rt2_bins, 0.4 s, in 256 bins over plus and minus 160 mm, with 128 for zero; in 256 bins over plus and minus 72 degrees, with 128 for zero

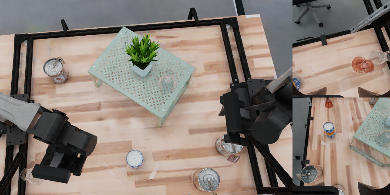R -118 -257 250, 3 65 -76, 100 -5 -1, 74. L -168 213 152, -48 13 -87, 22 97 2, 69. Camera -267 -17 993, 32 -2 -95, -5 -100 0

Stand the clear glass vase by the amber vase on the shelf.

0 128 128 128 128 128 128 0 123 190 118 134 136 75 33
